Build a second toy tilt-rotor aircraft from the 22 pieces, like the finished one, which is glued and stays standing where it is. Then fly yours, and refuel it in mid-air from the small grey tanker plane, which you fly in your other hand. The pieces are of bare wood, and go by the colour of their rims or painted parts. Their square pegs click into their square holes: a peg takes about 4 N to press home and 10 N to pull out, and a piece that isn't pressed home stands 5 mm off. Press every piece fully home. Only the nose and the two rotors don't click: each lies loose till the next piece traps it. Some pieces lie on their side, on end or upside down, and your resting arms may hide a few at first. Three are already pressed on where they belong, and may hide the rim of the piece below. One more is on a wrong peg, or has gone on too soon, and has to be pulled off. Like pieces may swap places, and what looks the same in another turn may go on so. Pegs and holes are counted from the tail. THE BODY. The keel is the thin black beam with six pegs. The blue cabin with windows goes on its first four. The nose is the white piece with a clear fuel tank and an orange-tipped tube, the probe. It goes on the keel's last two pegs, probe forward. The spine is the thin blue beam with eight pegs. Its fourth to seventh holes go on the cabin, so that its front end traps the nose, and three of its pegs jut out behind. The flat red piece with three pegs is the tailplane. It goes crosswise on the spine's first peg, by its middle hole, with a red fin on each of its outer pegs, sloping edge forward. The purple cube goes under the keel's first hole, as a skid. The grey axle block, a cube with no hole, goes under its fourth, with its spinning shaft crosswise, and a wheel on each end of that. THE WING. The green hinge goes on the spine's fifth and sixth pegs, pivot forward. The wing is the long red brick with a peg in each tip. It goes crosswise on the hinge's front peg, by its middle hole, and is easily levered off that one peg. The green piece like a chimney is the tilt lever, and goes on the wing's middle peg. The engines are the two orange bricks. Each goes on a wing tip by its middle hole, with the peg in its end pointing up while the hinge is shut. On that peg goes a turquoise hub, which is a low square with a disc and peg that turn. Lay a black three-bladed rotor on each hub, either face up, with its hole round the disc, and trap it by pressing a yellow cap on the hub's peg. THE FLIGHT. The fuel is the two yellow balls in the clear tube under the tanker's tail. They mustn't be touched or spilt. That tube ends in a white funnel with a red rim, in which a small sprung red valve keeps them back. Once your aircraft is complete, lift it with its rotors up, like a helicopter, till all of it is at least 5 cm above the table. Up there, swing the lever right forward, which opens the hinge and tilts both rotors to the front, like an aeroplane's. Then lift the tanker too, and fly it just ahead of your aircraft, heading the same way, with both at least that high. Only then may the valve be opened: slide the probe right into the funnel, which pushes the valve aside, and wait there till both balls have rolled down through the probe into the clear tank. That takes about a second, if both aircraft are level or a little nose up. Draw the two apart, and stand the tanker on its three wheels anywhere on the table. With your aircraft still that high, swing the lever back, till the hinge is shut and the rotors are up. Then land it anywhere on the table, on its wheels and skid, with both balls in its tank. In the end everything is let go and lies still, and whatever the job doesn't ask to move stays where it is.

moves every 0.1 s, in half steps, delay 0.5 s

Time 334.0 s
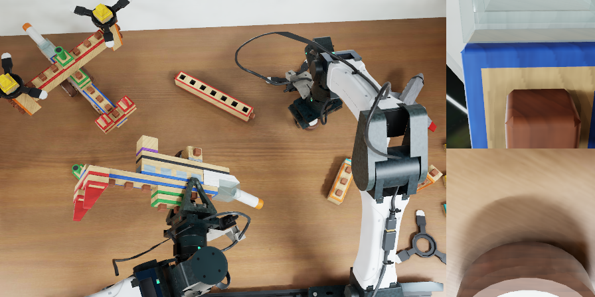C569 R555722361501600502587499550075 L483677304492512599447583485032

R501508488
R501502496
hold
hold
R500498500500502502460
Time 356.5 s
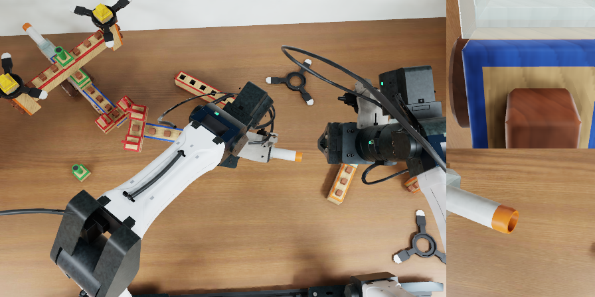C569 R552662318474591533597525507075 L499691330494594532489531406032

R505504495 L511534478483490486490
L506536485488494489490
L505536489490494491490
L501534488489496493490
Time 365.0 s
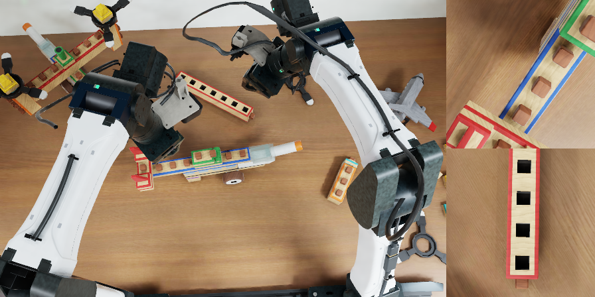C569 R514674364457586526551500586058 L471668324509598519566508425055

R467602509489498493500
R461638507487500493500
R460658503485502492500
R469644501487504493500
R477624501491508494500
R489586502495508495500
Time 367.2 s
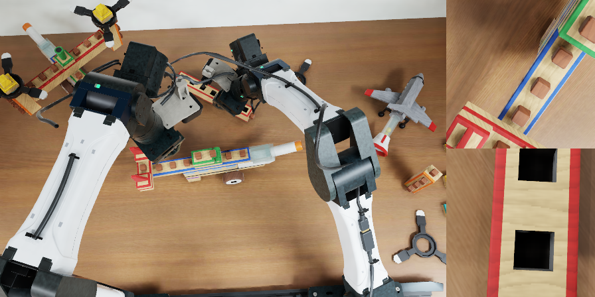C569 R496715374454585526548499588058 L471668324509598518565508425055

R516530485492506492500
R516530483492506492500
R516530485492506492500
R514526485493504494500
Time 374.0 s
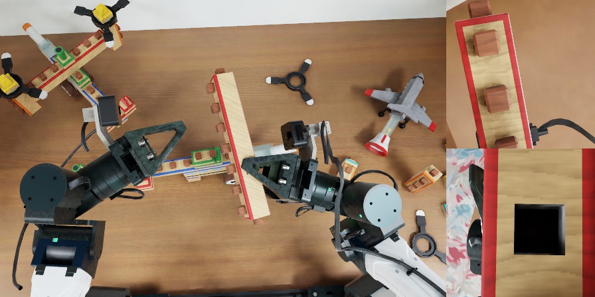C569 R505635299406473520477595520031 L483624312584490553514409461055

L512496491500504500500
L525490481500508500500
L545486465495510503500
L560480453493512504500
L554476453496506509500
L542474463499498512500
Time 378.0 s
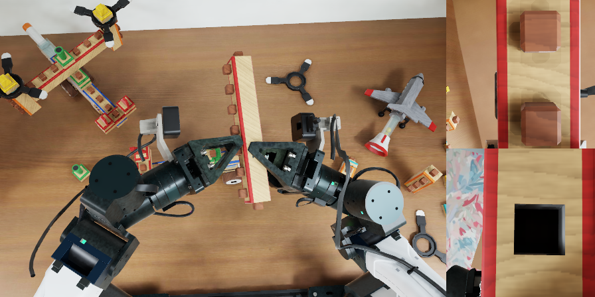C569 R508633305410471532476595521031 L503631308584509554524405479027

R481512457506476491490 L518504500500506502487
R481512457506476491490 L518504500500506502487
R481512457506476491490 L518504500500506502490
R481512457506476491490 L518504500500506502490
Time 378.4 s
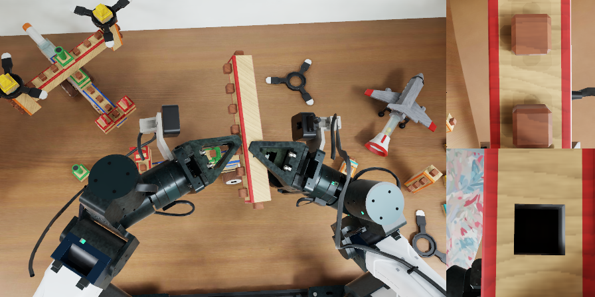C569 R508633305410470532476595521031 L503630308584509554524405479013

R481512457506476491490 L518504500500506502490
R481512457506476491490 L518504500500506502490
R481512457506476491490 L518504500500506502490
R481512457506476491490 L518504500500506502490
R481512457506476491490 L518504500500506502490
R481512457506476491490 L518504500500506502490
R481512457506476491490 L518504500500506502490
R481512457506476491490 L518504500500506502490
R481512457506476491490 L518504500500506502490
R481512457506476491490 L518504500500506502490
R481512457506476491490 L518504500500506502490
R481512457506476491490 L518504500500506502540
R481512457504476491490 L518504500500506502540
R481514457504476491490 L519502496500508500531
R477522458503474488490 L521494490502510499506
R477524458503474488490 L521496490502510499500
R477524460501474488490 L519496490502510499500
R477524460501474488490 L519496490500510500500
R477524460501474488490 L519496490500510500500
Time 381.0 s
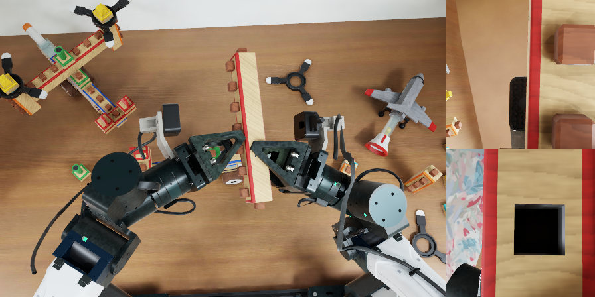C569 R508631304410469531475594523031 L503631309583510555525405480056

R507504514496508501490 L440472443511526515500
R507504514496508501490 L462456425519534505500
R507502512498508501490 L480444417528538496500
R506502510498508501490 L501442424531538491500
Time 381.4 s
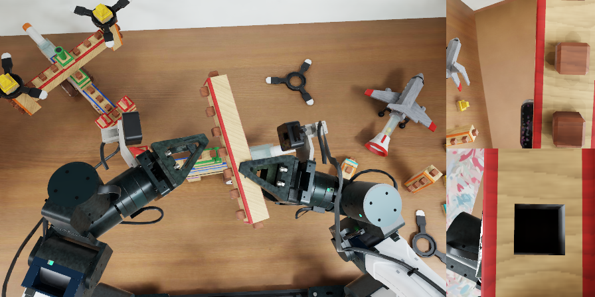C569 R504634297405473516477595521031 L487633308577516562530405488056

R504502507 L512440433534536487500
R503504503 L517450446529530488500
R501506502 L516458457525524491500
R500504500 L513464470522516495500
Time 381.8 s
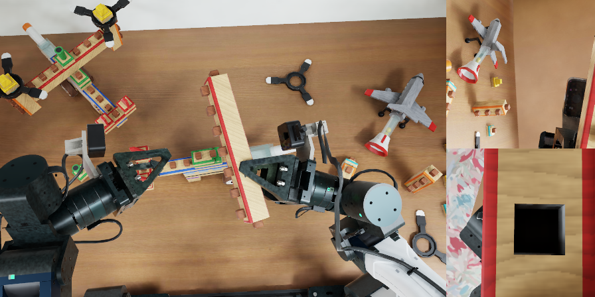C569 R504634298405473517477595521031 L474636300579527555534406497056

L509470480519510498500
L505474487516506500500
L502478490514504501500
L502478492514504501500
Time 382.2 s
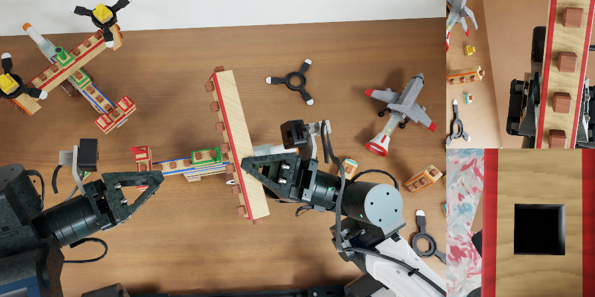C569 R505634299406473520477595521031 L475632292587518546526404487056

L502478492512504501500
L501484494508502500500
L501490496
L500496498
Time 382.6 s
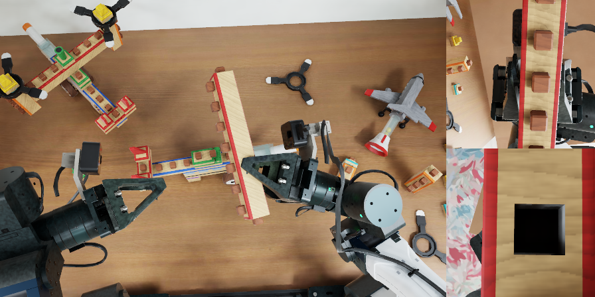C569 R505634299406473521477595521031 L476631291589515544525404484056

hold
hold
hold
hold
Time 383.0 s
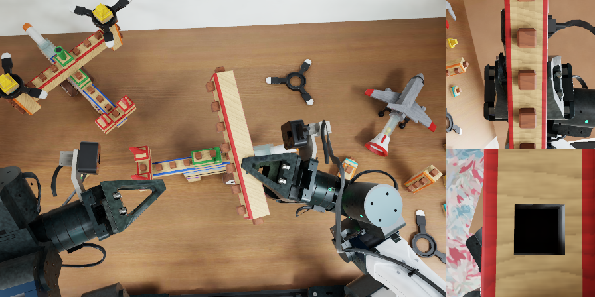C569 R505634299406473521477595521031 L476628290589513543525405479056

hold
L505504495500502500500
L512510491500506500500
L520518492498506500500
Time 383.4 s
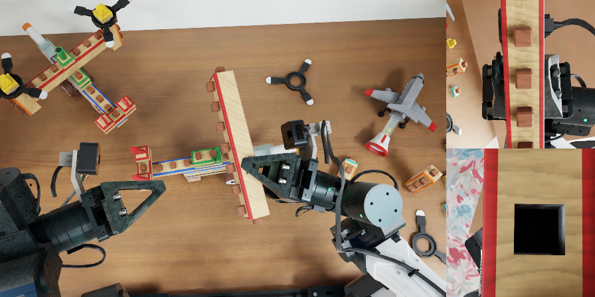C569 R505634299406473521477595521031 L477628290589513543525406478056

L528530496492508498500
L546546507480506497500
L561554520472504496500
L574554544469494493500
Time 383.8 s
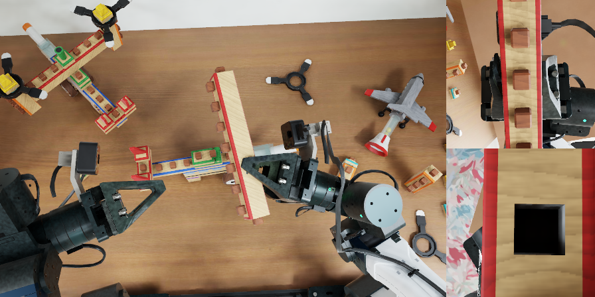C569 R505634299406473521477595521031 L477627290589513544525406476056

L576554569465480490500
L567546590467468490500
L556546604469460493500
L543540596476460496500
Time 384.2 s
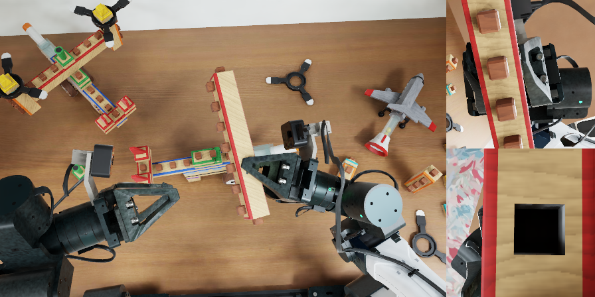C569 R505634299406473521477595521031 L483626287593509536523410464056

L534534582482464498500
L526532564487472501500
L523530553489478502500
R493500486502490499490 L521524540493484503500
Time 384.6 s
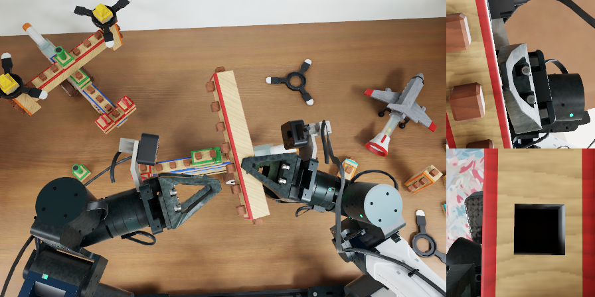C569 R505634299406473521477595521031 L499627295594504534516407468056

R490502479502486499490 L524526537493488503500
R486504472503482497490 L519524531493488503500
R483506467503480497490 L514522528493490503500
R480506462503476495490 L511524521493492504500
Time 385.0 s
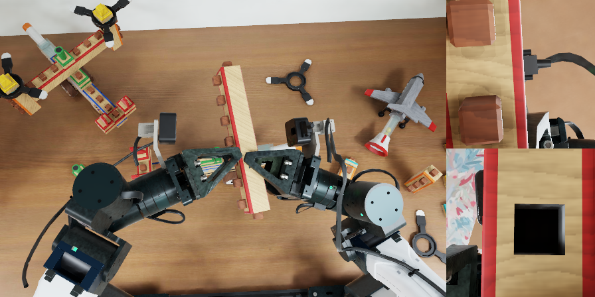C569 R506634302408472526477595521031 L503628303590503544516405473056

R481506460503476495490 L512524519493494504500
R481506460503476495490 L512524517493494504500
R481506460503476495490 L512524517493494504500
R481506460503476495490 L513524515493496504500
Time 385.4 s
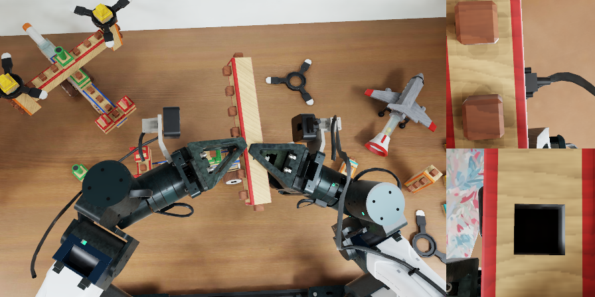C569 R508633305410471531477595522031 L504627306588501548516405473056

R481506460503476495490 L513524513493498504500
R481506459503474495490 L512522511495498505500
R479504458503474495490 L510522509495500505500
R479504458503474495490 L511522507495500503500
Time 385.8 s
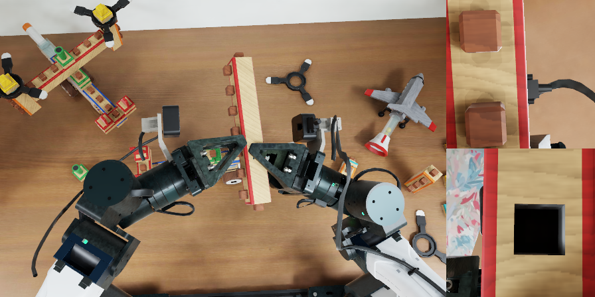C569 R508633305410471532477595522031 L504627307587501550517405473056

R479504458503474495490 L511520507495500503500
R479504458503474495490 L511522507495500505500
R479504456503474495490 L511522507495500505500
R479504456503474495490 L511520507495500503500
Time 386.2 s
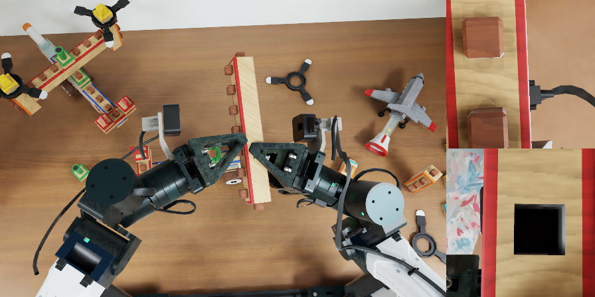C569 R508634305410471533477595522031 L504628308586501551517405474056

R479504456503474495490 L511520505495500503500
R479504458503474495490 L511522505495500505500
R479504456503474495490 L511522505495500505500
R479504456503474495490 L511520505495500503500
R479504456503474495490 L511520505495500503460
R479504456503474495490 L511522505493502504460
R479506460504474493490 L511518498495504503464
R476514462500474492490 L512512493498506501481
R476516462500474490490 L512512491500508502487
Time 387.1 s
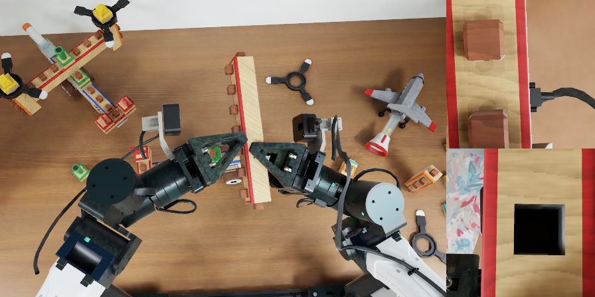C569 R508634305410471533477595522031 L504627308586501552517405474056

R476516462500474490490 L512512491500508502487
R476514462500474490490 L512512491500508502487
R476514462500474490490 L512512491499508504490
R476514462500474492490 L512512491499506504490
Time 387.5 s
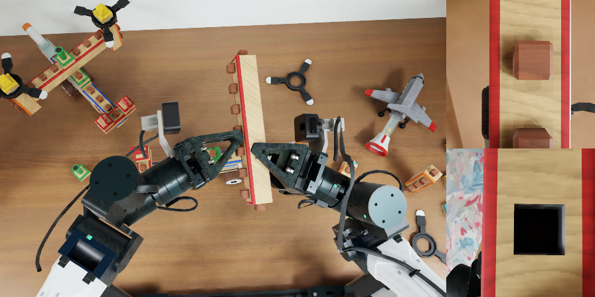C569 R509632305411469532476594524031 L504629310584503554519405476014

R476514462502474492490 L512510491500506502490
R476514463500474490490 L512510493500506502490
R476514463500472490490 L512510491500506502490
R476514462502472492490 L512510491500506502490
R476514462502474492490 L512512491499506504490
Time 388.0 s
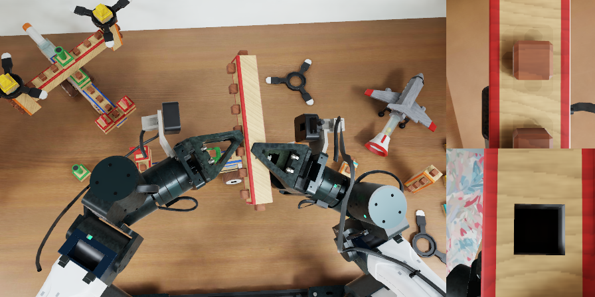C569 R509632305411469533476594523031 L504629310584503554518405476013

R476514462500474490490 L512510491500508502490
R476514462500474490490 L512510491500508502490
R476514462500474490490 L512510491500508502490
R476514462502472490490 L512510491500508502490
R476514462502472490490 L512510491500508502490
R476514462502472490490 L512510491500508502490
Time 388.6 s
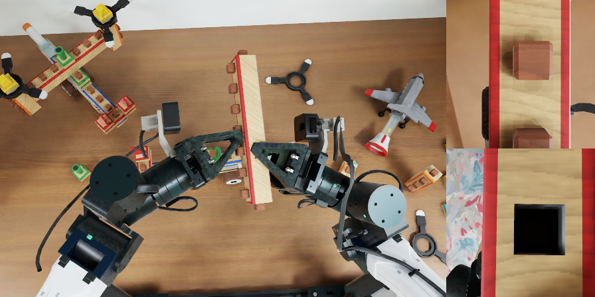C569 R509632305411469533476594524031 L504629310584503555519405476013

R476514462502472490490 L512510491500508502540
R476514462502472490490 L512510491500508502540
R476514462500474492490 L513512489499508504531
R479502458505474495490 L512522491495508505505
R481500459505474495490 L512522491495508505500
R481500459505474495490 L512522493495508505500
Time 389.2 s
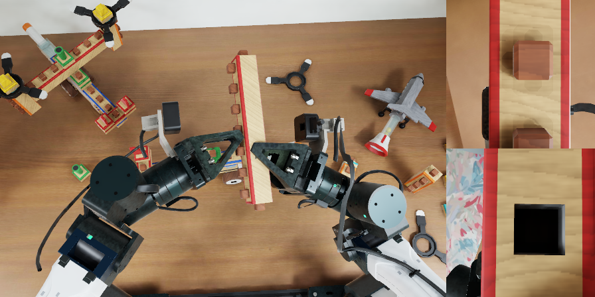C569 R509632305411469532476594523031 L504629310584503555518405476025

R481500459505474495490 L512522493495508505500
R479500458505474495490 L512522491495508505500
R479500458505474495490 L487512493498500501500
R481498459505474495490 L464502494500494500500
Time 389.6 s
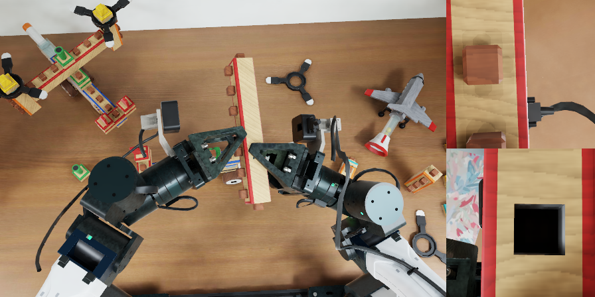C569 R508634305410471533477595521031 L504627310584501554518405475056

R481500459505474495490 L433502488501490504500
R484498465503478495490 L408500482503486507500
R496498489500492498490 L400508479500492516500
R507492516500508502490 L405514476500500525500
R509490525499514504490 L419506458502512525500
R509488525499514504490 L431488436509522523500
R507488522499514504490 L456472416516530512500
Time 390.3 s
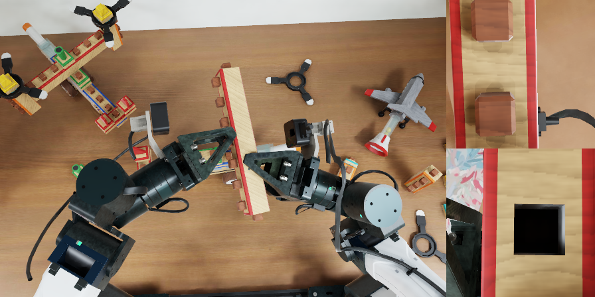C569 R504635297405473517477595520031 L496627309581503558520405477056

R508488518501512504490 L476460408524536504500
R507488514503508505490 L497458415526536496500
R504490507503506503490 L506458430529532492500
R501494504 L511466445524526493500
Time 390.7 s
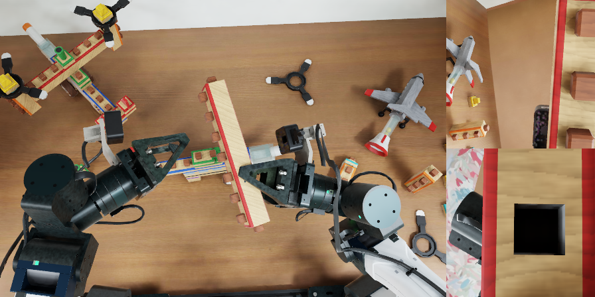C569 R504636296404474515477595519031 L481634308578519560531405491056

L511474455520518494500
L507478471519512498500
L503486480513504499500
L501488488510500500500
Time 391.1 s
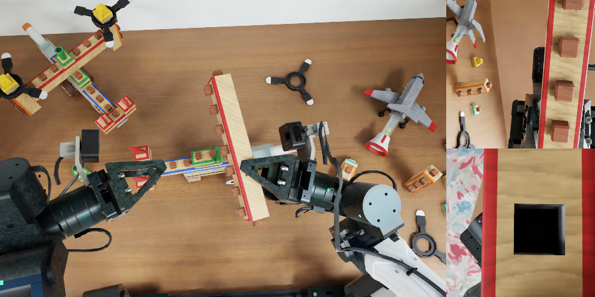C569 R505634299406473520477595520031 L475631295586519548529405486056

L498492491508498500500
L498494491
L498496491
L499500496
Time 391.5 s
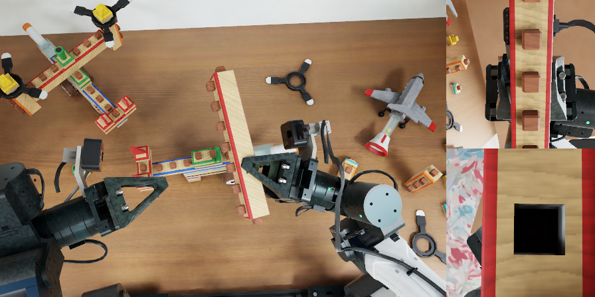C569 R505634299406472521476595521031 L477629291590514542525405479056

hold
L498504501
L498508501
L500508502
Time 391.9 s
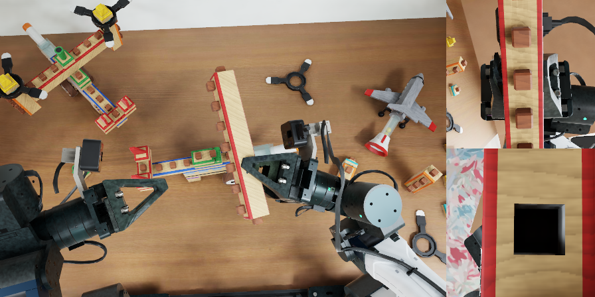C569 R505634299406472521477595521031 L477628290590513542525406476056

L500508502
L500504500
hold
hold
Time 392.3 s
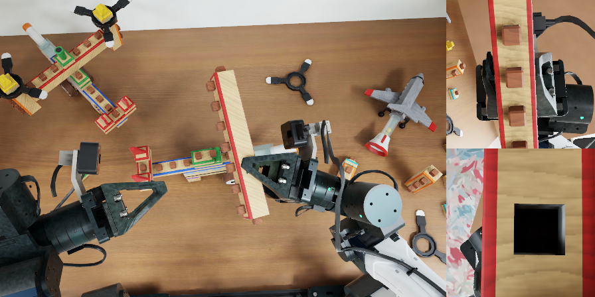C569 R505634299406472521477595521031 L477626289589512543525407474056

L507506496500504500500
L512510491
L529518492500508502500
L542522496496508501500
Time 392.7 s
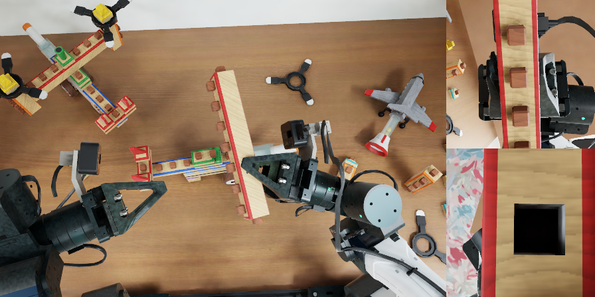C569 R505634299406472521477595521031 L477627290590512543525406475056

L567528514486504499500
L582532536476498496500
L581528566473480494500
L572524595473462494500
L553518605479454495500
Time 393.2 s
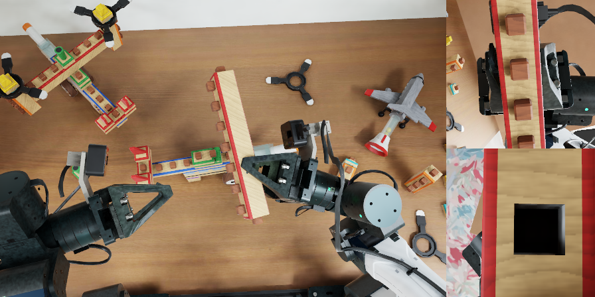C569 R505634299406472521477595521031 L480629288592511539524408470056

L539510604485452494500
L525502584493460496500
L521500567497470497500
L517492549500478498500
